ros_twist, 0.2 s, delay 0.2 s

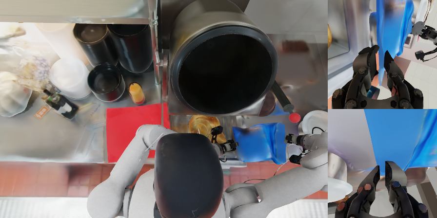R 317 -637 110, 29 8 -96, 17 98 13, 9. L 277 -351 108, 30 -81 -50, 8 -50 86, 9. Camera 74 49 1256, 33 0 -94, 2 -100 1

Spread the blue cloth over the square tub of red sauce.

right_twist: {linear: {x: 0.000, y: 0.000, z: 0.000}, angular: {x: 0.00, y: 0.00, z: 0.00}}
right_gripper: {position: 0.000}
left_twist: {linear: {x: -0.002, y: -0.001, z: 0.000}, angular: {x: 0.00, y: 0.01, z: -0.01}}
left_gripper: {position: 0.036}
